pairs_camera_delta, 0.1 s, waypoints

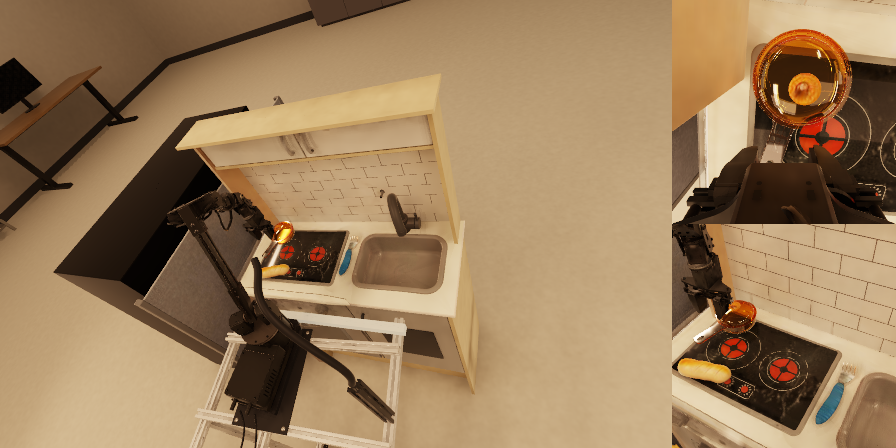R -222 33 1079, 36 62 70, 91 -8 -40, 39. Camera 837, -36 -62 -70

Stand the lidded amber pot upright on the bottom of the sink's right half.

position x=-4 y=+8 z=-3 rotation rx=+1.7 ry=+2.9 rz=+3.2 grip=+1
